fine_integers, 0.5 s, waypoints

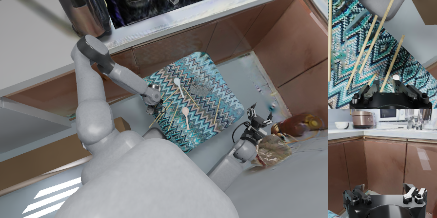R 657 -198 274, 95 14 -27, 15 -99 0, 88. L 323 291 33, 19 9 -98, -53 85 -3, 27. Camera 100 9 1148, 19 19 -96, 71 -71 0
65687,-19828,27432,-24272,-1834,-18412,8780,32312,29062,3251,-8147,28125,499,2725

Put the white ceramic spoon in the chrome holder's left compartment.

65687,-19828,27432,-24272,-1834,-18412,8780,32375,32107,3754,-8589,27759,1069,2679
